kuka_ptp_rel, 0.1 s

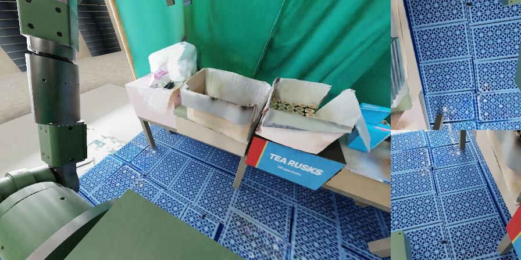R joints 45 40 -12 -99 145 56 -26, 478 -192 485, 23 80 -55, 96 -28 0, 86. L joints -61 88 52 -18 -163 132 81, 539 285 622, 3 -14 -99, -98 19 -5, 58. Torso joints 566. Base. Head 29 40. Camera 131 30 583, 67 37 -65, 46 -89 -3

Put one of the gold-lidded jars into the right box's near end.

L: GRIP(55.9)
SET_base({forward 4.1, left -3.1, turn_left 0.00})
